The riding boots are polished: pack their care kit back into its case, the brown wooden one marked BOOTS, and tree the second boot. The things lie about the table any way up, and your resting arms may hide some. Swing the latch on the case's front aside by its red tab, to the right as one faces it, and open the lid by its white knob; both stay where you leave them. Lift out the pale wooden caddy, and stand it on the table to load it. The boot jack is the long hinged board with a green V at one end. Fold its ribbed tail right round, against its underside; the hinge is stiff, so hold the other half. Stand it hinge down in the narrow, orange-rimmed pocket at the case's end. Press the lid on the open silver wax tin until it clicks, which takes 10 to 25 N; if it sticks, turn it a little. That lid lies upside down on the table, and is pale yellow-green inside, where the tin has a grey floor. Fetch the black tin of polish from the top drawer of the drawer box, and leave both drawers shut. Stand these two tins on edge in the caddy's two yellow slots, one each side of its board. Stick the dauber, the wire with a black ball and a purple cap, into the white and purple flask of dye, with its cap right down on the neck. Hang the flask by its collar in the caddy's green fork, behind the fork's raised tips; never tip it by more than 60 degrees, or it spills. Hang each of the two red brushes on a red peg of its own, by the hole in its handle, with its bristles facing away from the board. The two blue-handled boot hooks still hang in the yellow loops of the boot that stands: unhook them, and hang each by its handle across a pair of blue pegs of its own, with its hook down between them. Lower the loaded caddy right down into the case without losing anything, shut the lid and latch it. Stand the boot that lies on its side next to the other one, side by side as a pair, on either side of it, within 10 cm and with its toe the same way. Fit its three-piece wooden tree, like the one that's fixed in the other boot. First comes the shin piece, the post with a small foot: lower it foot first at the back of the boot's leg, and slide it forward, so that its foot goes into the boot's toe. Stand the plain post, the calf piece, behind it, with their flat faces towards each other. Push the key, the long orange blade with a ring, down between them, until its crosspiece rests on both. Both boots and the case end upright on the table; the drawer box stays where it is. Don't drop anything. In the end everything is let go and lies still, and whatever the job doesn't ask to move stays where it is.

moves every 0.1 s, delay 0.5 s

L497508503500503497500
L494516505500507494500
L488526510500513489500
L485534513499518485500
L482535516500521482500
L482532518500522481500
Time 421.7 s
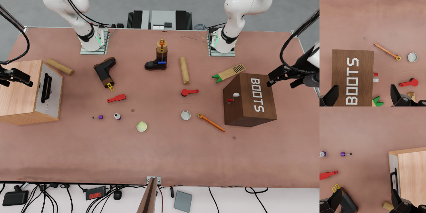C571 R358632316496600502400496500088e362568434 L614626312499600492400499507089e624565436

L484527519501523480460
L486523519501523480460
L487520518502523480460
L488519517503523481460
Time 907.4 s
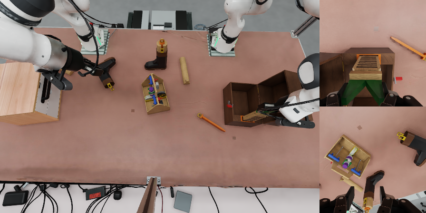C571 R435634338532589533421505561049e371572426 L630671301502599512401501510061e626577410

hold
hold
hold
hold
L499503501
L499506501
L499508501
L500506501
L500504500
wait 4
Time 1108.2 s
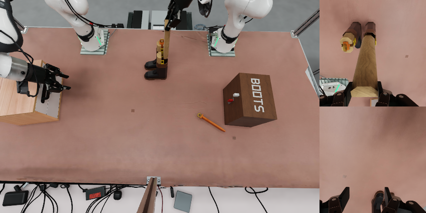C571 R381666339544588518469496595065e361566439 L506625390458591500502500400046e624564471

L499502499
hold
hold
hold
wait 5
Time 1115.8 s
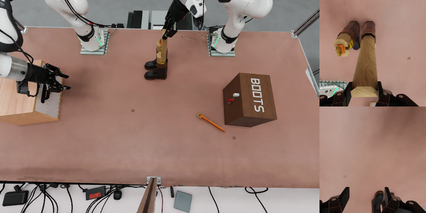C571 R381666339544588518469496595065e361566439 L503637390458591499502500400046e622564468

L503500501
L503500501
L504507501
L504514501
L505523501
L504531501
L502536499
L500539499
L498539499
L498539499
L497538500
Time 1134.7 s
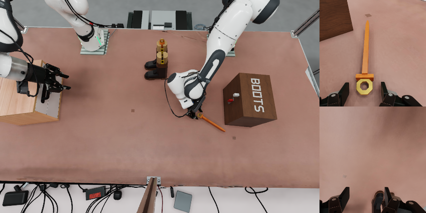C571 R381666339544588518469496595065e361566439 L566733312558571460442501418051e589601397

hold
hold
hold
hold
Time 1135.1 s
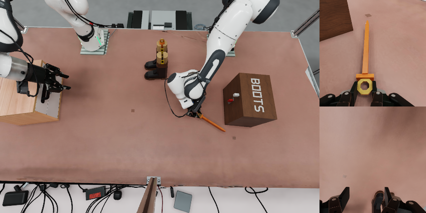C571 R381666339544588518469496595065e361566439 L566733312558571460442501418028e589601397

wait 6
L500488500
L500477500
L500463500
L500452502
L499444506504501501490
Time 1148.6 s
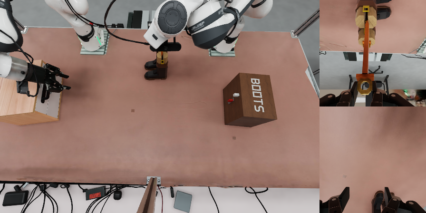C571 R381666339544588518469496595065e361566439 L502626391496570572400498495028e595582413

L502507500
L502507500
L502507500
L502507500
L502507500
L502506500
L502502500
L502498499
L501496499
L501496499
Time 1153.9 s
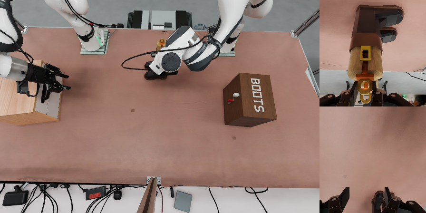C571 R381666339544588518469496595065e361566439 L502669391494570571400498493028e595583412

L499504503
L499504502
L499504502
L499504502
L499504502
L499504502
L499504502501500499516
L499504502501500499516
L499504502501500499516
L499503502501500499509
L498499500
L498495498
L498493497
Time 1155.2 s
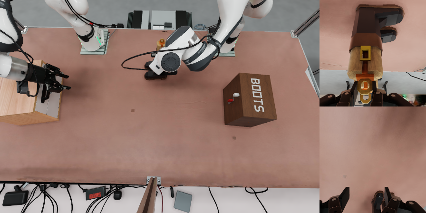C571 R381666339544588518469496595065e361566439 L502670391494570571400498493028e595583412

L498493497
L499494499
L500496500
L501497501
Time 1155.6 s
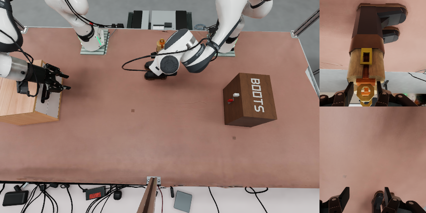C571 R381666339544588518469496595065e361566439 L503672392495569572400500494044e594584411

L502498502
L502498502
L502498502
L501498502
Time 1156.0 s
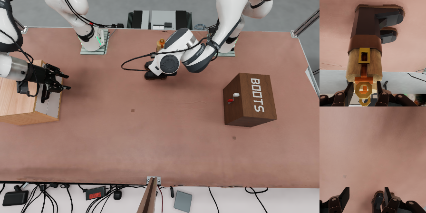C571 R381666339544588518469496595065e361566439 L502671391494570571400499493044e594584411

L501499501
hold
hold
hold
hold
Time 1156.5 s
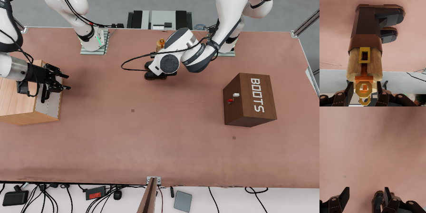C571 R381666339544588518469496595065e361566439 L502671391495570571400499493044e594584411

L501494495
L502488488
L502477479
L503469471
L503462468
L502460467
L500461468
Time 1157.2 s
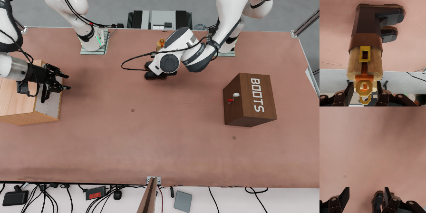C571 R381666339544588518469496595065e361566439 L502670391495570571400499493044e594584411

L498463469
L497471472
L496479474
L495492480
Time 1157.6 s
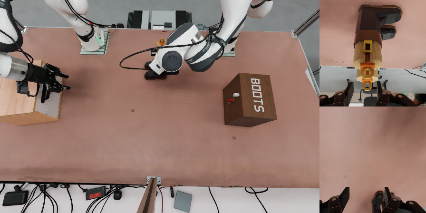C571 R381666339544588518469496595065e361566439 L504659386494570571400499493044e595584410

L495501485
L495507489
L496508492
L496508494
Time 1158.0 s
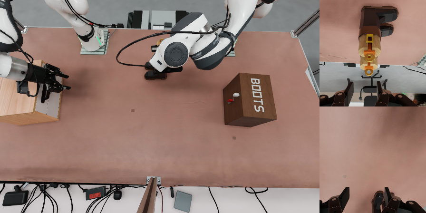C571 R381666339544588518469496595065e361566439 L505646380494570571400499493044e595586409

L496506495
L497504497
L498502499
hold
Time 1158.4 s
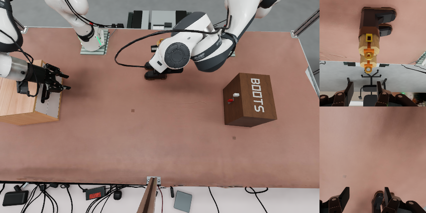C571 R381666339544588518469496595065e361566439 L504643377494570571400499492044e594588406

hold
L502498501
L502499501
L502499501
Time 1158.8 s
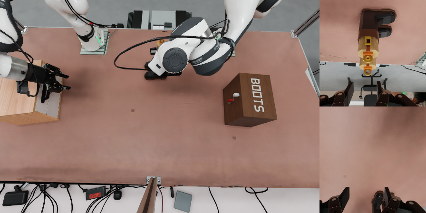C571 R381666339544588518469496595065e361566439 L503645375495570572400499493044e593591404

L502499501
hold
hold
hold
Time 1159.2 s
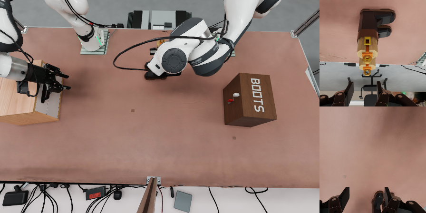C571 R381666339544588518469496595065e361566439 L503645375495570572400499493044e592591404

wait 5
L501501501
L501502500
hold
hold
hold
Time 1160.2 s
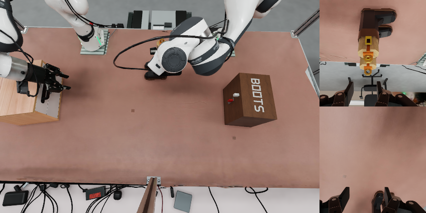C571 R381666339544588518469496595065e361566439 L504645376495570572400500493044e592591404

done
